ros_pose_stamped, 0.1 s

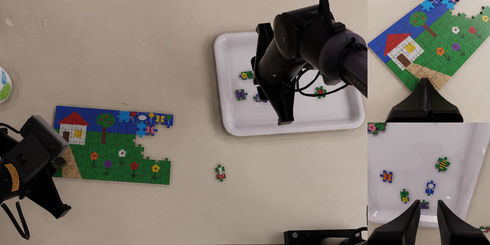R 286 -200 55, 0 1 -100, -98 -19 0, 24. L 150 136 15, 33 -41 -85, -74 -67 3, 0. Camera -6 4 836, 28 -9 -96, 2 -100 9
right_pose: {position: {x: 0.2861, y: -0.2000, z: 0.0547}, orientation: {x: -0.772, y: 0.635, z: 0.003, w: 0.002}}
right_gripper: {position: 0.0236}
left_pose: {position: {x: 0.1498, y: 0.1363, z: 0.0153}, orientation: {x: 0.881, y: -0.386, z: 0.244, w: 0.125}}
left_gripper: {position: 0.0000}

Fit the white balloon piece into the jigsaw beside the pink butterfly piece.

right_pose: {position: {x: 0.2853, y: -0.2091, z: 0.0456}, orientation: {x: -0.741, y: 0.671, z: 0.000, w: 0.001}}
right_gripper: {position: 0.0226}
left_pose: {position: {x: 0.1452, y: 0.1424, z: 0.0103}, orientation: {x: 0.885, y: -0.388, z: 0.229, w: 0.118}}
